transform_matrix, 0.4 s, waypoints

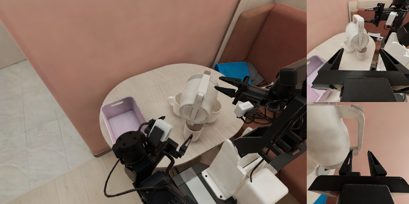R 233 -42 273, 84 54 1, -1 1 100, 37. L 171 188 235, 40 -91 -13, -91 -40 0, 101. Camera -39 373 682, 58 -29 -76, -46 -89 -1
right matrix: -0.537 -0.013 0.844 0.233 0.844 0.010 0.537 -0.042 -0.015 1.000 0.005 0.273; gripper: 0.037
left matrix: 0.056 -0.915 0.400 0.171 -0.122 -0.404 -0.907 0.188 0.991 0.002 -0.134 0.235; gripper: 0.101

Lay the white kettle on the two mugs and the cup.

right matrix: -0.544 -0.021 0.839 0.211 0.839 -0.004 0.544 -0.056 -0.008 1.000 0.020 0.296; gripper: 0.036
left matrix: 0.055 -0.915 0.399 0.172 -0.121 -0.403 -0.907 0.188 0.991 0.002 -0.133 0.235
